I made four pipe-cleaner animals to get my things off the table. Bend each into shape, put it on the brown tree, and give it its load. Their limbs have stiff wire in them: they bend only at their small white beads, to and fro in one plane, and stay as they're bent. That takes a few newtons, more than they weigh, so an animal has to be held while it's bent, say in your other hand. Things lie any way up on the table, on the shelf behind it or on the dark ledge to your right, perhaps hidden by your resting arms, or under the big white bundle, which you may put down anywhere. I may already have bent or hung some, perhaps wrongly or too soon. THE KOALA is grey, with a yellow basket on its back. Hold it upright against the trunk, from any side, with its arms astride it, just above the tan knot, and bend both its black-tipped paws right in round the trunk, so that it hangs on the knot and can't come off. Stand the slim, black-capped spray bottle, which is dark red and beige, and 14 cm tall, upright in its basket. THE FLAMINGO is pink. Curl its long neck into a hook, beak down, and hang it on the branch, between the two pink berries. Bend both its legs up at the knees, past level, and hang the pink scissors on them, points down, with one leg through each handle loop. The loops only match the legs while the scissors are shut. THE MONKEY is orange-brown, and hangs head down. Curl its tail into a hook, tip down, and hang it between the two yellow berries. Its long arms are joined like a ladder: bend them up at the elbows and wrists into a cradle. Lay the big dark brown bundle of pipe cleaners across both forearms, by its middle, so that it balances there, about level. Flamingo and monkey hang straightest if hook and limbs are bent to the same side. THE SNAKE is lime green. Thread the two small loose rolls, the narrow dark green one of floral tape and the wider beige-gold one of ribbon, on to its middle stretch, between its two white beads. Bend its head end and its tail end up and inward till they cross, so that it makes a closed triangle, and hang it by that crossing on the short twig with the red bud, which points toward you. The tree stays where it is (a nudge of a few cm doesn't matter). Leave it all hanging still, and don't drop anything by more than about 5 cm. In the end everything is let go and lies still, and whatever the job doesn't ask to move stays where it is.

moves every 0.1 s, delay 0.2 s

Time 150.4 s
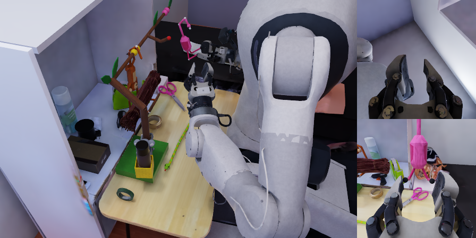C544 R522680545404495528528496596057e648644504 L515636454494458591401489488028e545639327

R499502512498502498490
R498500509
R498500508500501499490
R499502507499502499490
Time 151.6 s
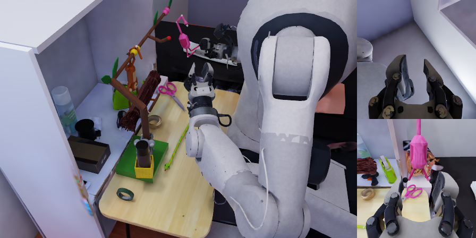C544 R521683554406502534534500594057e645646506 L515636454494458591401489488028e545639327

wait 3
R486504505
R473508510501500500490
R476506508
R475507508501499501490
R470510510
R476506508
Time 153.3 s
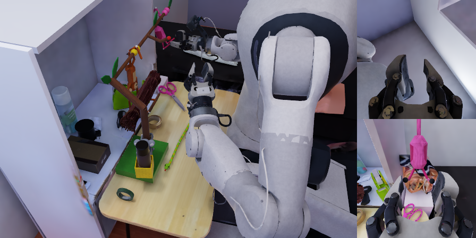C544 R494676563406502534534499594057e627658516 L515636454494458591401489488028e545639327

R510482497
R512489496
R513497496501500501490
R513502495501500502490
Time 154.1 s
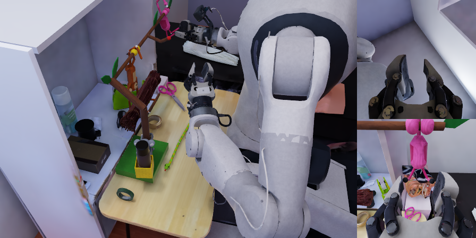C544 R500666561406496533533498594057e633655514 L515636454494458591401489488028e545639327

R502517499501500504490
R500517500501500504490
R497515501501500504490
R495512501500500504490
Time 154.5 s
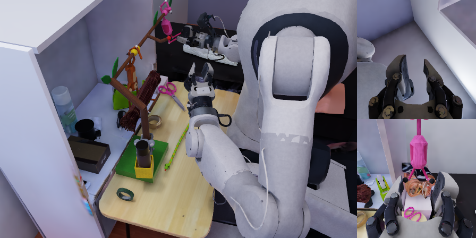C544 R502672561406490533533498594057e632656512 L515636454494458591401489488028e545639327

R494509501500500504490
R496506500
R497505500500500501490
R496505500501500502490
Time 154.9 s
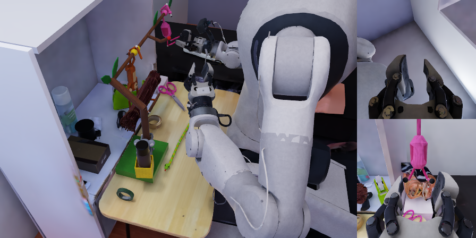C544 R500676562407485533534499594057e628659511 L515636454494458591401489488028e545639327

R496507500501499503490
R496507500500499503490
R496506500
R497503499
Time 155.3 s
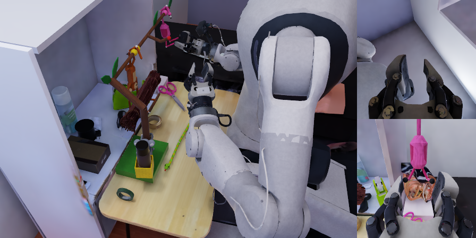C544 R499677562407481532533498594057e625660512 L515636454494458591401489488028e545639327

R499502499
hold
hold
R500501499500500500520
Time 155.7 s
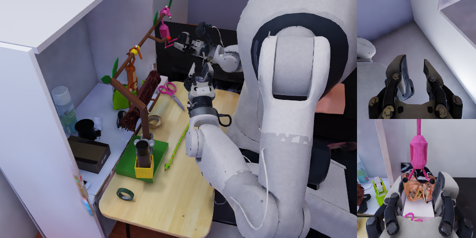C544 R498678562407480532533499594057e624661512 L515636454494458591401489488028e545639327

R500501499500500500520
R500501499500500500518
hold
hold
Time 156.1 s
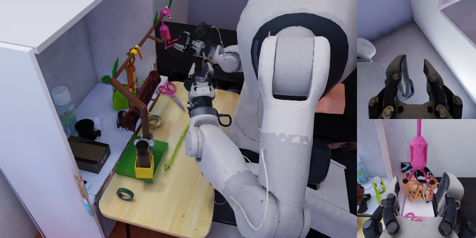C544 R498678562407480532533499594074e624661512 L515636454494458591401489488028e545639327

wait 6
R512503496
R525505491
R533509489
R533508489
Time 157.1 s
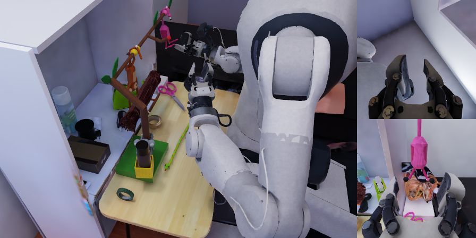C544 R501679561408480532533499594076e626660511 L515636454494458591401489488028e545639327

R520515488494500494474
R507522486487500489474
R501522485486501488483
R502523485486501487500
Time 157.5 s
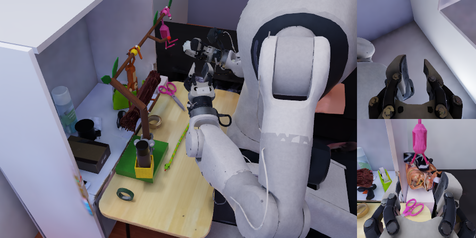C544 R511685556407488533533503594061e634656507 L515636454494458591401489488028e545639327

R503525486486501487500
R503525487487501487500
R503526489488502486500
R503526490488502486500
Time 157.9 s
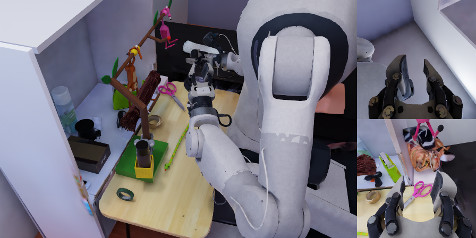C544 R511695551407513535537515592051e637654503 L515636454494458591401489488028e545639327

R503526492488503486500
R503527493488503485500
R500525494489503486500
R499523495489503486500
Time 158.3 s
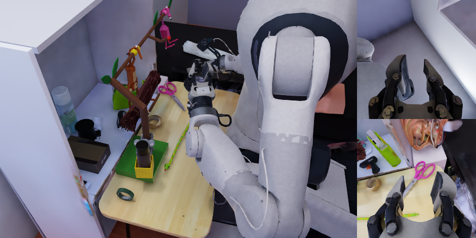C544 R513708548415539535545521587051e637654503 L515636454494458591401489488028e545639327

R498522496489503485500
R497521498490503485500
R495519498490504486500
R495518499490505486500e475513507
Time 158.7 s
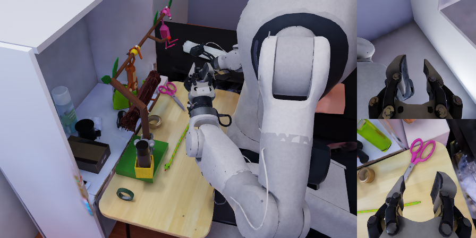C544 R514719546428563530555524580051e632658505 L515636454494458591401489488028e545639327

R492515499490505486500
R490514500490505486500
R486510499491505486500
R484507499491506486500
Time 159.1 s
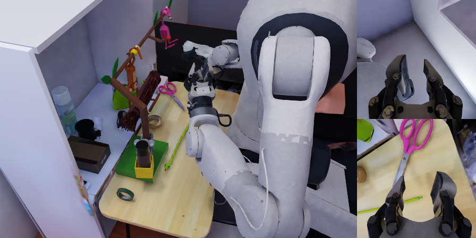C544 R513728545446581524565522572051e622662508 L515636454494458591401489488028e545639327

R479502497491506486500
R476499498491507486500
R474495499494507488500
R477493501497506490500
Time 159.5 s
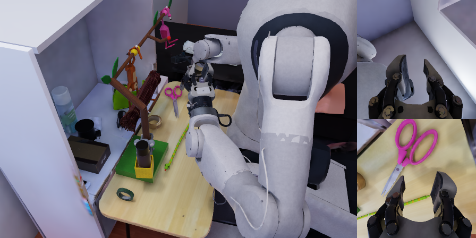C544 R508731544468593516576516563051e606665515 L515636454494458591401489488028e545639327

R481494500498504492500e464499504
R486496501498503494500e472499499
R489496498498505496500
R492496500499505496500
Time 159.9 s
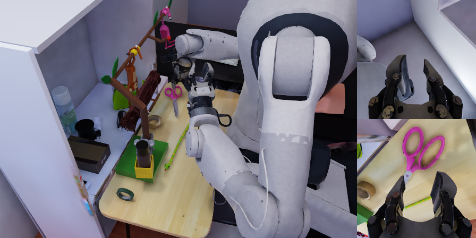C544 R500730544482598513583507556051e589665520 L515636454494458591401489488028e545639327

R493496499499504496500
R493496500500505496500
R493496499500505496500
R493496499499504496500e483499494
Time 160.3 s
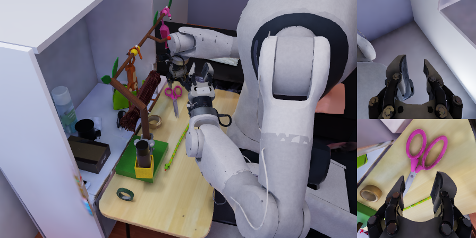C544 R497728544489599513587503549051e582664520 L515636454494458591401489488028e545639327

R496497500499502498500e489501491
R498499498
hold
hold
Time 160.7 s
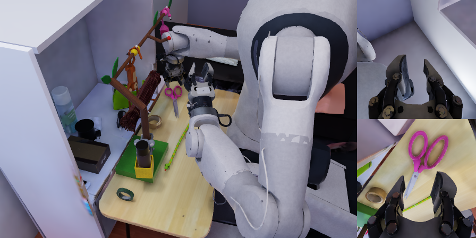C544 R495727543494599513589499546051e577664519 L515636454494458591401489488028e545639327

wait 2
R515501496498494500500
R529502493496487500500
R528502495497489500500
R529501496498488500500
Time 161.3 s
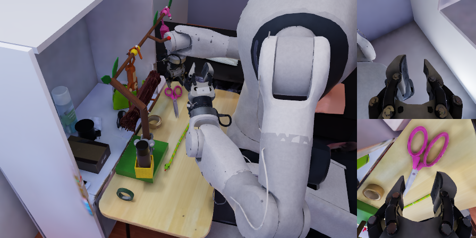C544 R499727542493599510586501551051e580664519 L515636454494458591401489488028e545639327

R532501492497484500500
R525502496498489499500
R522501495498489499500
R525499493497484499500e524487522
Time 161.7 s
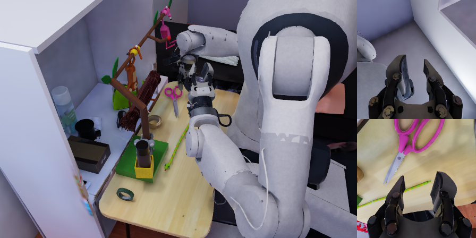C544 R510728539492600504575503566051e593664523 L515636454494458591401489488028e545639327

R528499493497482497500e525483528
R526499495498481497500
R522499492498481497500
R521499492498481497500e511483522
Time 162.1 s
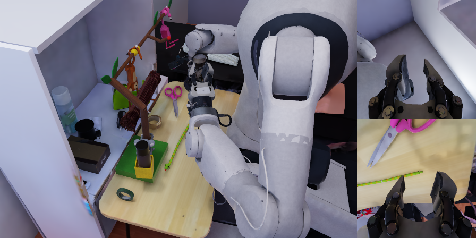C544 R519728536493600498558505581051e602660530 L515636454494458591401489488028e545639327

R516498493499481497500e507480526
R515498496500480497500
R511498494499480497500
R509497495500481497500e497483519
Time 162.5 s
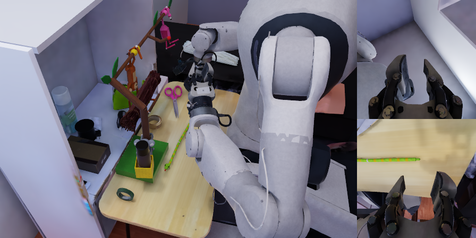C544 R527727533499600494534506594051e606654537 L515636454494458591401489488028e545639327

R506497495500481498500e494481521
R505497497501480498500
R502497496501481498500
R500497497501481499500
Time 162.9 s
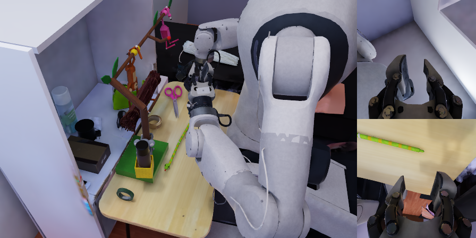C544 R530726531504600494507506600051e604648544 L515636454494458591401489488028e545639327

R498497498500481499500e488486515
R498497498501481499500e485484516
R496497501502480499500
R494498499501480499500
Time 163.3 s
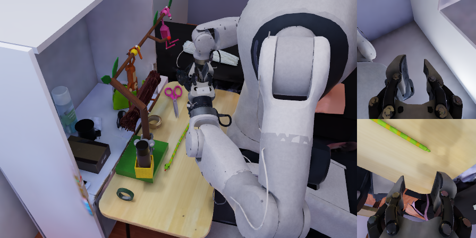C544 R530725529507600496479506598051e601645547 L515636454494458591401489488028e545639327

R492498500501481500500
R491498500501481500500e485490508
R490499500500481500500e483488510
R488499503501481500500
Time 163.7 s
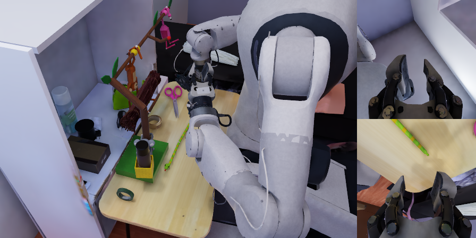C544 R528724528509600499452505588051e596643549 L515636454494458591401489488028e545639327

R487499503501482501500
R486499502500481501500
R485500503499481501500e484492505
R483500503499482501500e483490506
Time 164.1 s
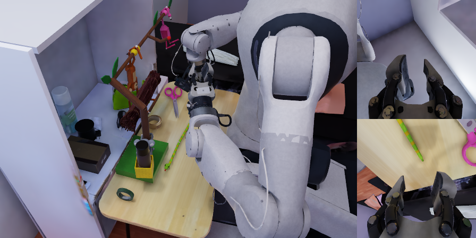C544 R523724529508600502430504571051e590641551 L515636454494458591401489488028e545639327

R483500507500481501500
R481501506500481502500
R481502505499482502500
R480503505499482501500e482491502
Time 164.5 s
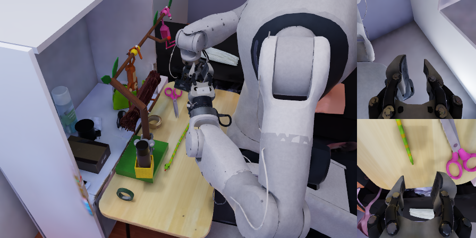C544 R516724530505600503413503548051e584639552 L515636454494458591401489488028e545639327

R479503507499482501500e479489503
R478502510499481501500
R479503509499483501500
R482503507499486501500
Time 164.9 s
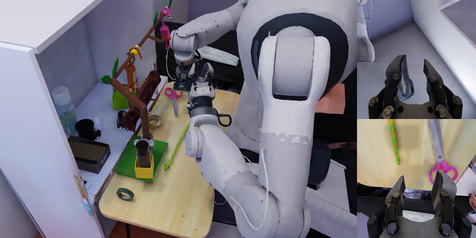C544 R508725531502600502403502522051e577636552 L515636454494458591401489488028e545639327

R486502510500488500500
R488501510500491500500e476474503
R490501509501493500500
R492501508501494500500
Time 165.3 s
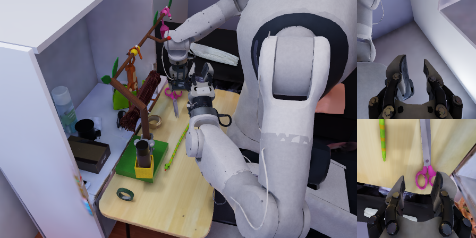C544 R501727533501600499400501503051e568628553 L515636454494458591401489488028e545639327

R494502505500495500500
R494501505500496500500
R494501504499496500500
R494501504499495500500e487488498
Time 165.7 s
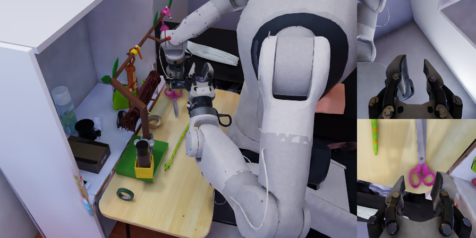C544 R498727535501600499400500495051e563623553 L515636454494458591401489488028e545639327

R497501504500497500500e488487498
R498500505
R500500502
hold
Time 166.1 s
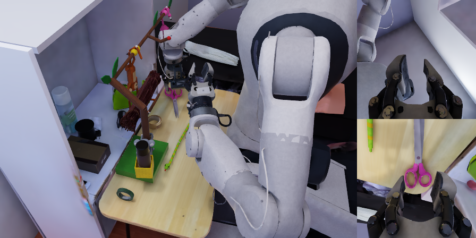C544 R496728536500600498401500489051e559620552 L515636454494458591401489488028e545639327

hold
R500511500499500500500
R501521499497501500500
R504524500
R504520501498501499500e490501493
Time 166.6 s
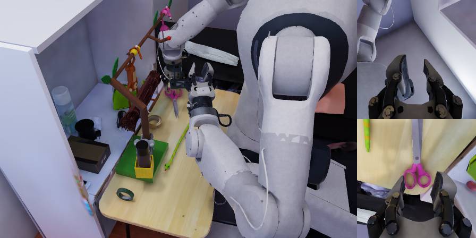C544 R496730535500600496401499489051e558620551 L515636454494458591401489488028e545639327

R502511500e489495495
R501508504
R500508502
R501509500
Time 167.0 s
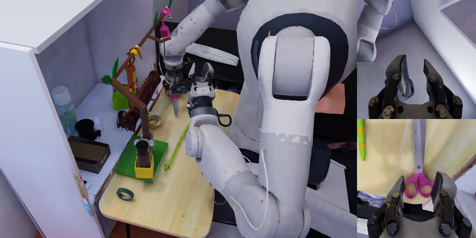C544 R497737535500600494400500491051e554621549 L515636454494458591401489488028e545639327

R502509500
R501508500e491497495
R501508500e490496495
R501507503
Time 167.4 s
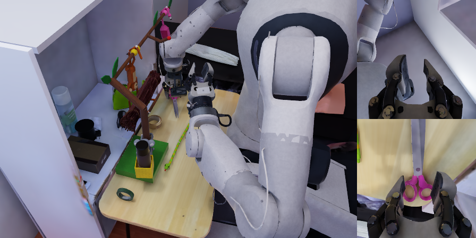C544 R497740535500600493400500491051e553622547 L515636454494458591401489488028e545639327

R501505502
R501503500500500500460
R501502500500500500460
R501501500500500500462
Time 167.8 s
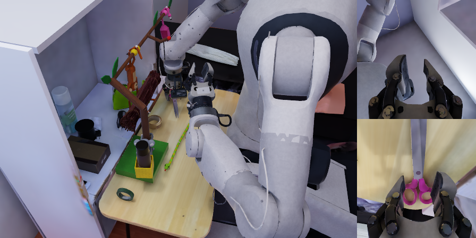C544 R497742535500600494400500491045e550622546 L515636454494458591401489488028e545639327

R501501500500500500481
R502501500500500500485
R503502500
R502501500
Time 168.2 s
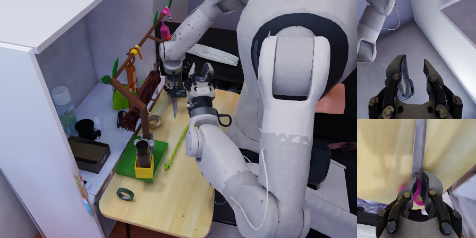C544 R496742535500600494400499491003e550622546 L515636454494458591401489488028e545639327

hold
hold
hold
hold
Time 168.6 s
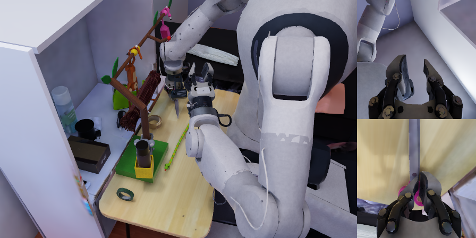C544 R497742535500600494400499491000e551622546 L515636454494458591401489488028e545639327

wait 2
R500497500
R500493500
R503493504500502500540
R505495506500503500540
R505497505500502500537e500492503
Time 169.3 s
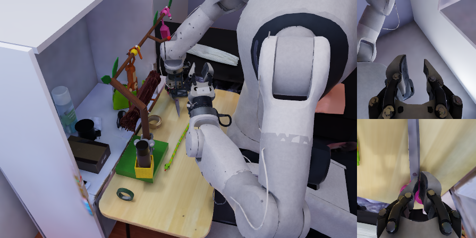C544 R498741535500600494400500491005e551621547 L515636454494458591401489488028e545639327

R500498501500501501518e496493500
R498498501501500500506
R498502499
R498505499
